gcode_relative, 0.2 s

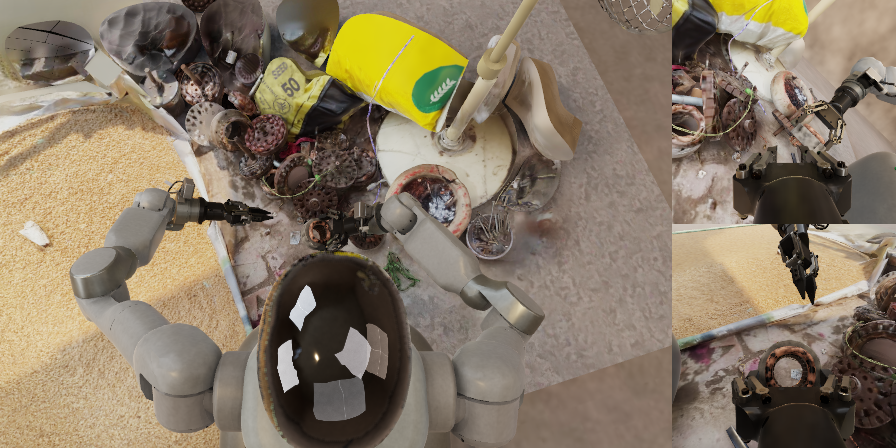R 412 78 143, -2 74 -68, 100 1 -1, 78. L 450 207 184, 10 -91 -40, -66 -36 66, 28. Camera -4 -2 1552, 31 2 -95, 5 -100 0

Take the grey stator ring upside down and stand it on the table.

T1 G91 G1 X0.4 Y-1.1 Z-19.5 A-7.6 B-0.6 C0.8 S37.1
T2 G91 G1 X8.6 Y10.4 Z-15.8 A6.6 B-4.6 C-3.0 S27.2
